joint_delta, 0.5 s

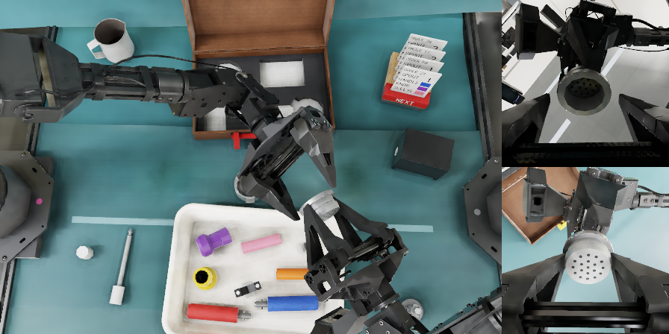R joints 39 11 30 -79 90 -14, -40 -94 211, 85 51 -13, -36 74 57, 43. L joints 20 36 1 -103 84 -12, -19 -78 209, -84 -53 12, 47 -60 65, 69. Camera -159 -11 792, 30 3 -95, 2 -100 -2

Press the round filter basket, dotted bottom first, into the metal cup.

R500500500501501500457 L500502500498500495458
